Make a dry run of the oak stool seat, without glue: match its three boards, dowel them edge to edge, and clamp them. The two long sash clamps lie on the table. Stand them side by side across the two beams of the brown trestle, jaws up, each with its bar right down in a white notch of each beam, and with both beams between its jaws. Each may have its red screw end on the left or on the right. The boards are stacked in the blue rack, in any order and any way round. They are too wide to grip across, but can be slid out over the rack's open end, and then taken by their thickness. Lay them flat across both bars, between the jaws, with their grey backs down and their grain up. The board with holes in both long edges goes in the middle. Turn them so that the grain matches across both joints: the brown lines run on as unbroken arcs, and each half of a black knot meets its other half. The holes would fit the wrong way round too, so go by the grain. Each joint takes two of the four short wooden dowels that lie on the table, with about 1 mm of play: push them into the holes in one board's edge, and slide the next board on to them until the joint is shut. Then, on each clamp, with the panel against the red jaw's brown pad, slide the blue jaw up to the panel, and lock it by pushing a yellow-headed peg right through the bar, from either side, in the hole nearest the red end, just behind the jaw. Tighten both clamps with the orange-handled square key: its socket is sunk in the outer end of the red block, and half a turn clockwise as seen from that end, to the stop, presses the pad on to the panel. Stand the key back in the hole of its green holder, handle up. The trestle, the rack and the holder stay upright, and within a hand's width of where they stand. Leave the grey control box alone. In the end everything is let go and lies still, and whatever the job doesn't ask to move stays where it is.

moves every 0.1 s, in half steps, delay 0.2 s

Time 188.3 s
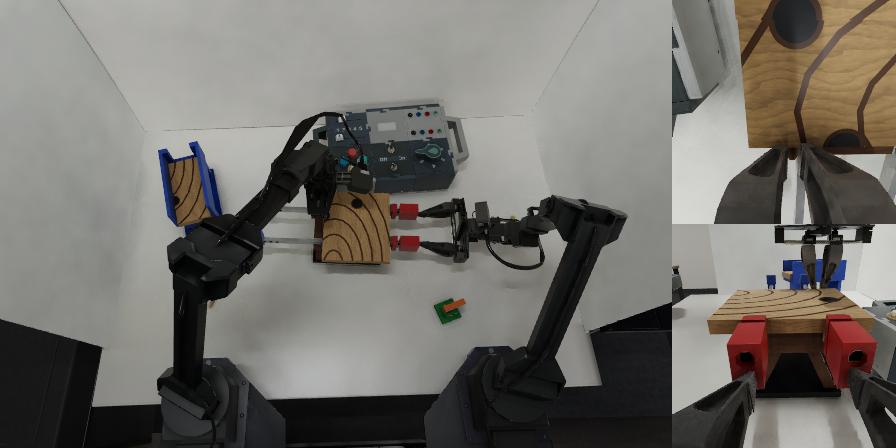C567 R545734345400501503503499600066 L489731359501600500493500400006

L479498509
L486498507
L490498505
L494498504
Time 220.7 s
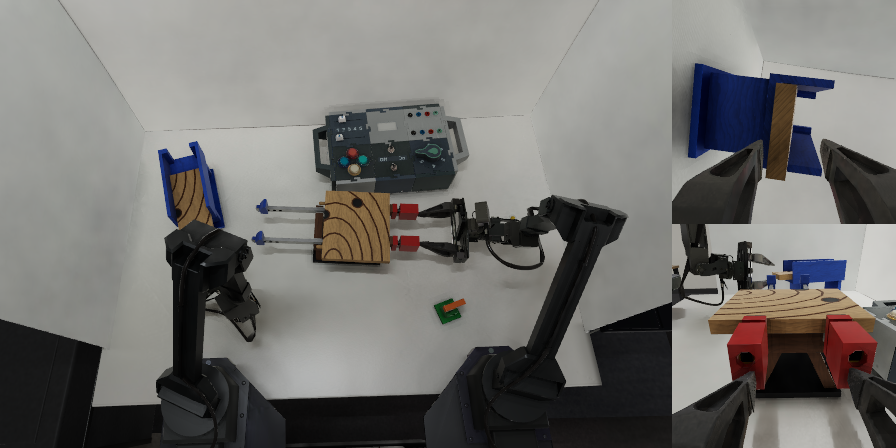C567 R545734345400501503503499600066 L421730339441512580490401507039

L498514492494500506500
L498516492494500506500
L498514492494500506500
L498514494494500506500
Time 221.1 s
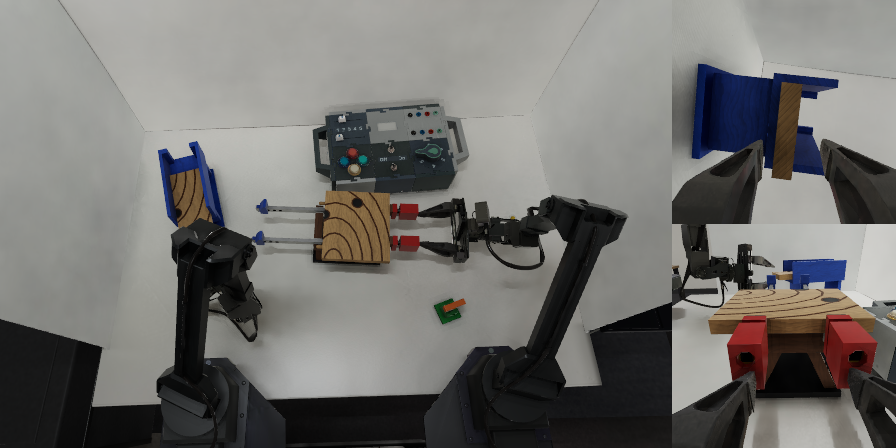C567 R545734345400501503503499600066 L421731339441512580490401507039

L498510496
L498508496
L500504498
hold
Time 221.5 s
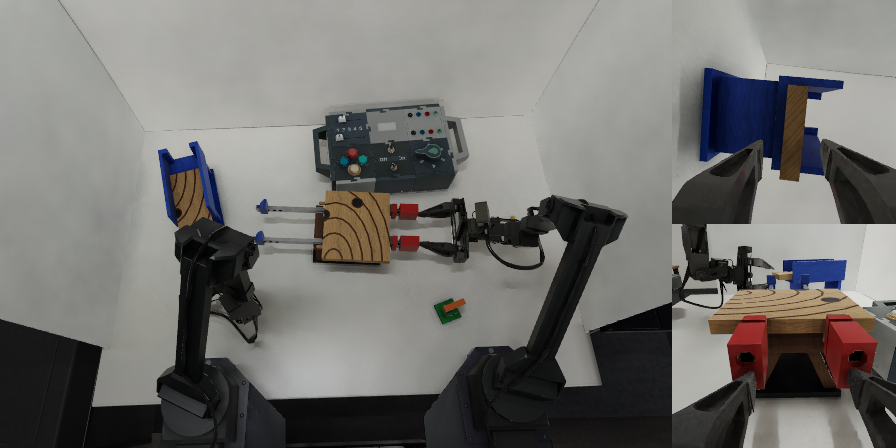C567 R545734345400501503503499600066 L421732338440512579492401509039

hold
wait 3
L491498512508500504500
L487498523514500509500
L482498527516500509500
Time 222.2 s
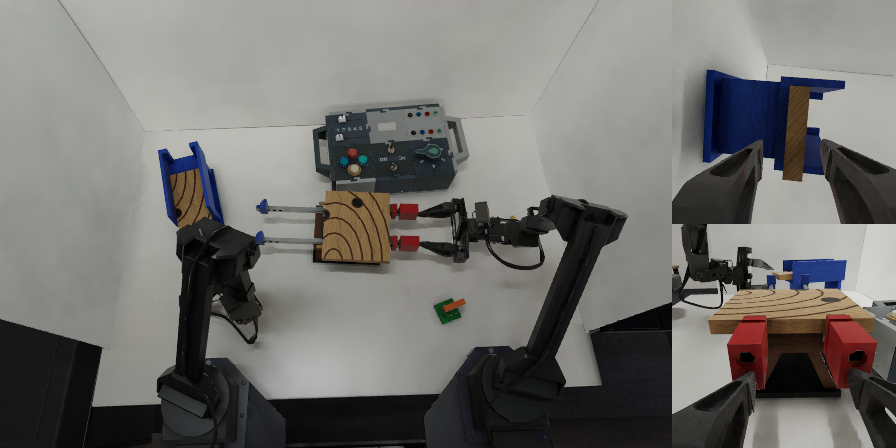C567 R545734345400501503503499600066 L421733339441511580494401509039

L479498523512498507500
L483498519508498502500
L483498515
L485498515504500502500
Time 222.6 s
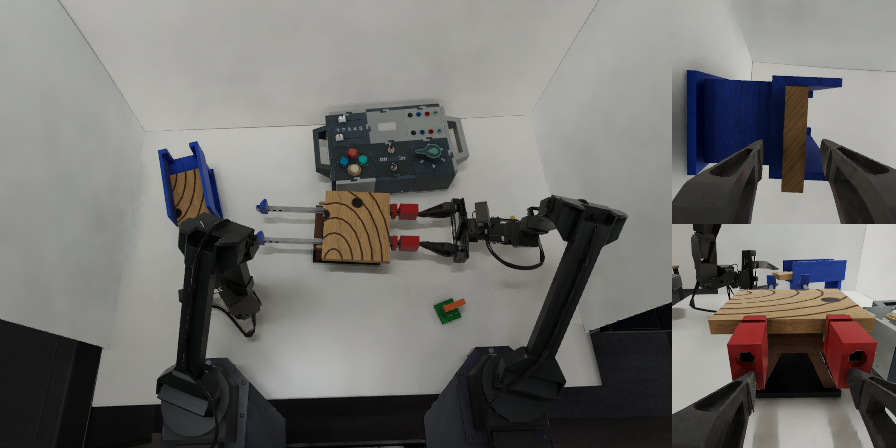C567 R545734345400501503503499600066 L419732343440502580498400502039

L485498513
L485498513
L487498511
L490498505
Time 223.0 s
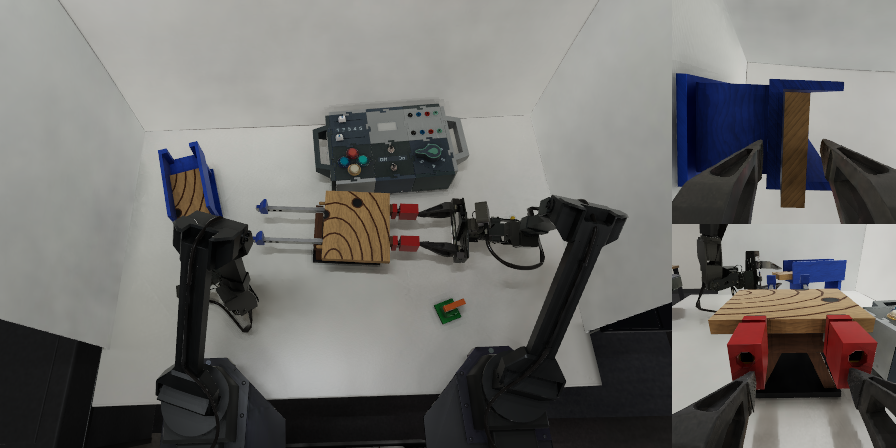C567 R545734345400501503503499600066 L417732345441501581500400500039

L492498502
L494498502
L496498502
L496498502
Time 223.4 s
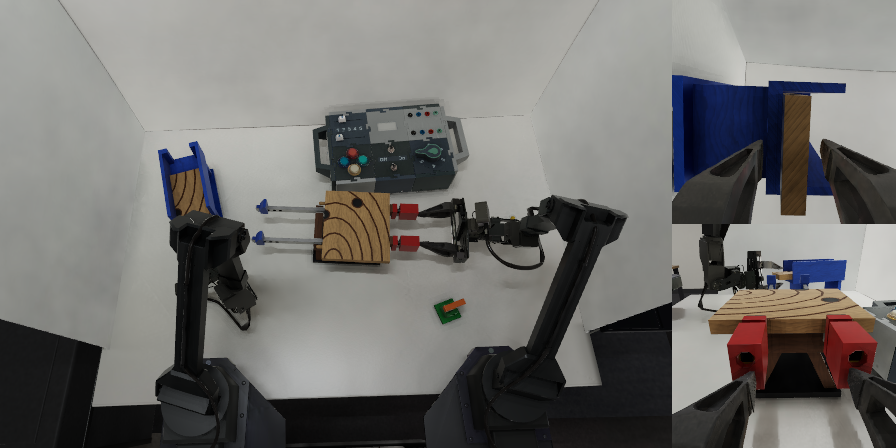C567 R545734345400501503503499600066 L416732346441500581500400500039

L494500500
L496500500
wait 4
L500500500502500500461
L500498500502500500461
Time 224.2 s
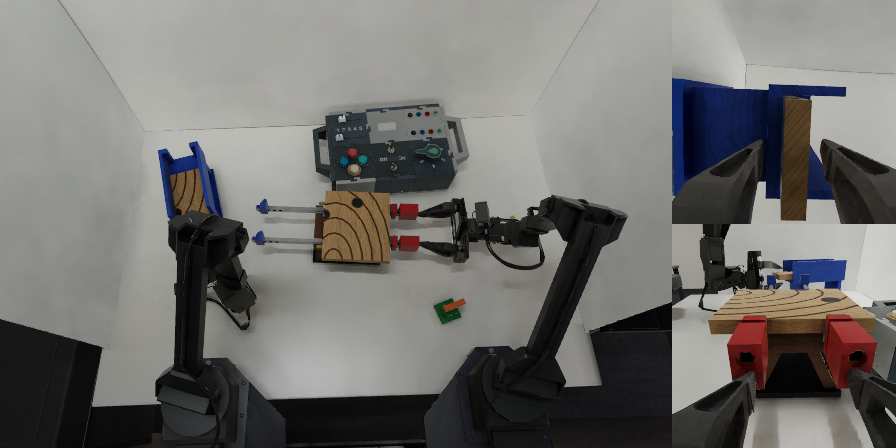C567 R545734345400501503503499600066 L416732346440500580500400500039

L502498500502500500475
L500500500500500500486
L500500500500500500486
L500500500500500500486
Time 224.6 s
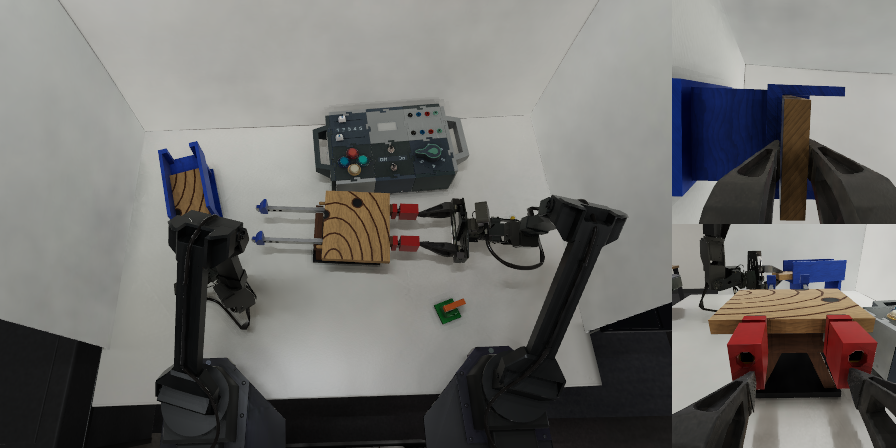C567 R545734345400501503503499600066 L416732346440500580500400500016

L500470500
L500440500
L500430498
L506430494500504500490
L512426493500510500490
L527440490498522500490
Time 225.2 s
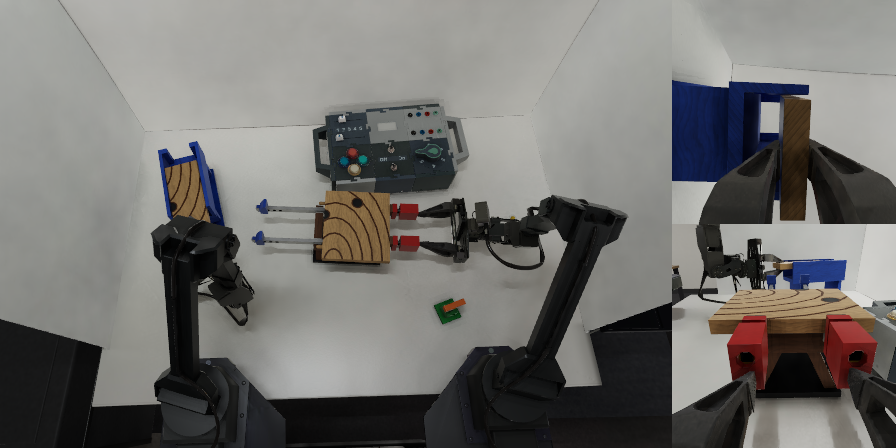C567 R545734345400501503503499600066 L416722347440499580499400499016

L543458488498532502490
L555476487498538502490
L563484488498544502490
L567486486500546502490
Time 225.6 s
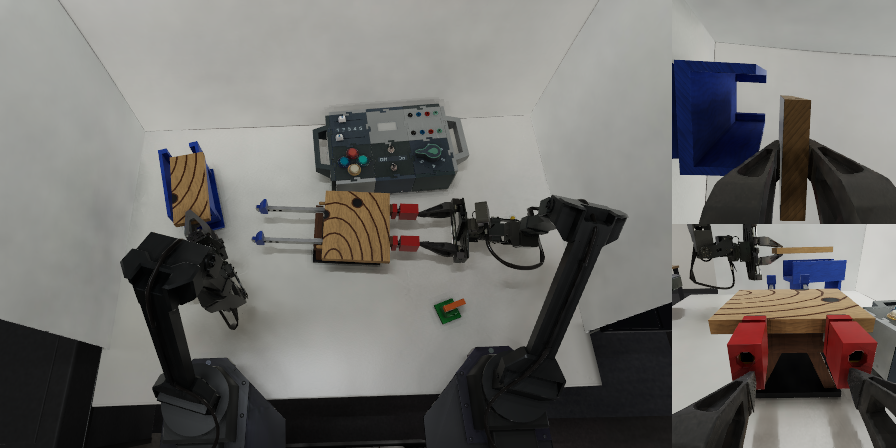C567 R545734345400501503503499600066 L421713345453499588499400499016

L567488486500546500490
L565488484500546500490
L561488484500546500490
L561490484500546500490
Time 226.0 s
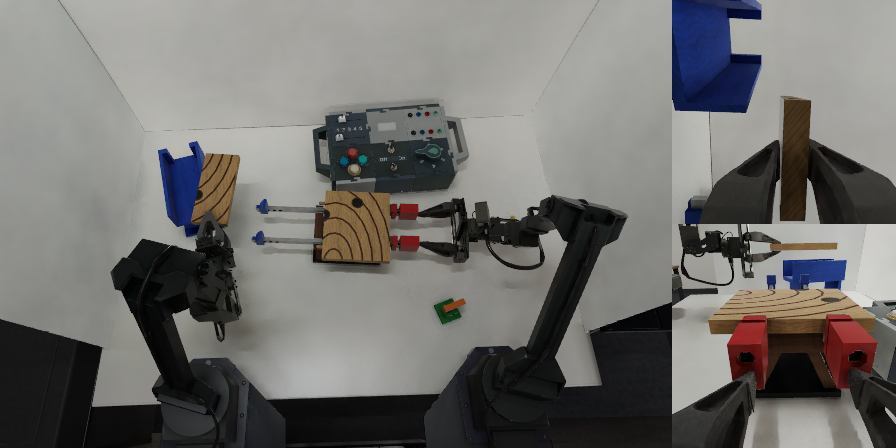C567 R545734345400501503503499600066 L434711344480499598500400499016

L563488484500546500490
L565488482500546502490
L565490480498546502490
R526488500 L561490482498544502490
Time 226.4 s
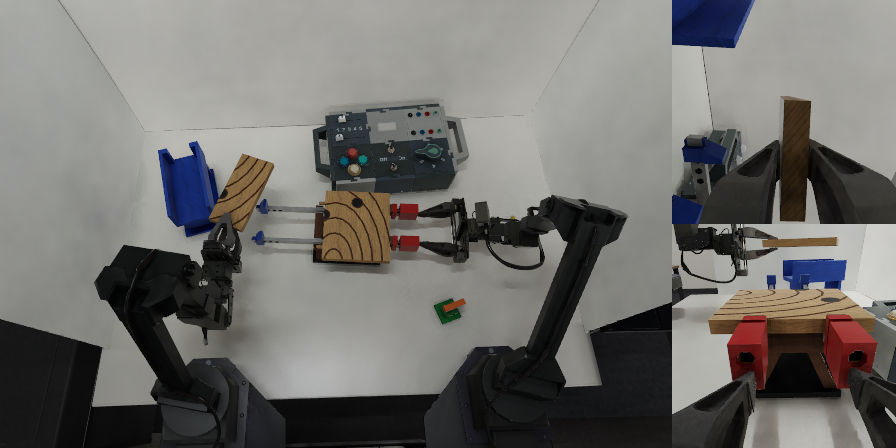C567 R545734345400501503503499600066 L443709342504499600499400499016

R554472499 L559492481498542502490
R556472503 L543496485500530502490
R540482506456504501475 L545496485500532502490
R518492507412502501475 L553492485500538502490
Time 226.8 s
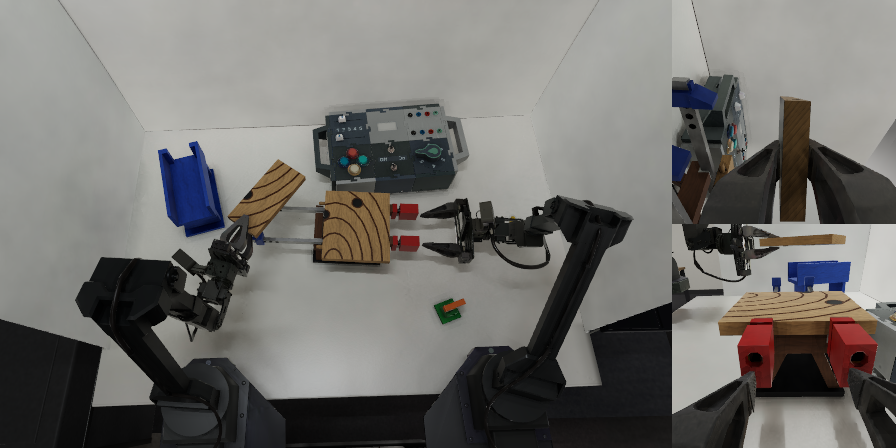C567 R551732344400500502502500600066 L454707339531500595499400500016

R506494506390500502486 L559488485500544502490
R506496506388500501500 L563486488502546500490
R506496506386502501500 L563488488502546500490
R506496506386502501500 L563486488502544500490
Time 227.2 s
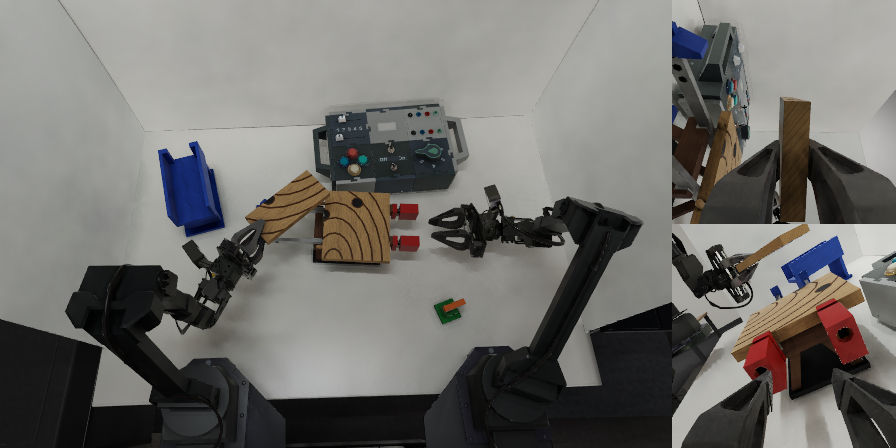C567 R552731344400500503502554584042 L463706336550501587499400501016

R502468504424500500500 L555488487502540502490
R500438504464498498500 L549488491504536502490
R498420502486498499500 L545488493504532502490
R494416500488496499500 L543488492504532500490
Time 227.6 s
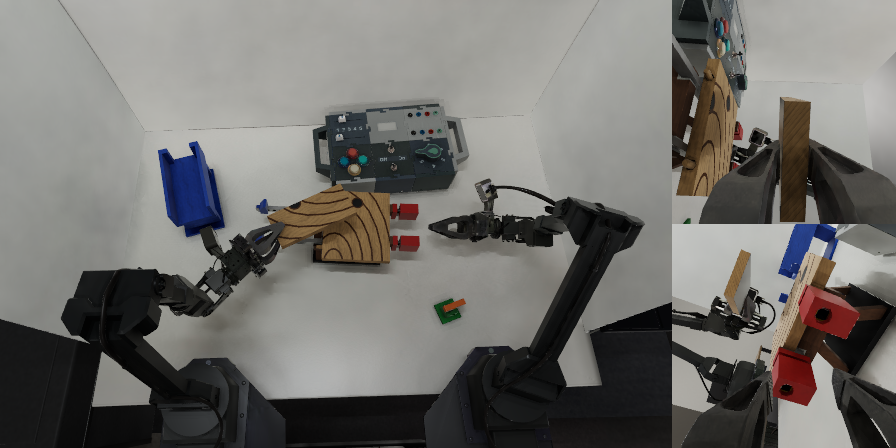C567 R552727344400500502501594534042 L474705333572501569499400501016

R494414498488498499500 L543488492504532500490
R494416498490498499500 L545490491502532502490
R486418493488498499500 L551492489502534502490
R479420489484496501500 L555492487502538502490
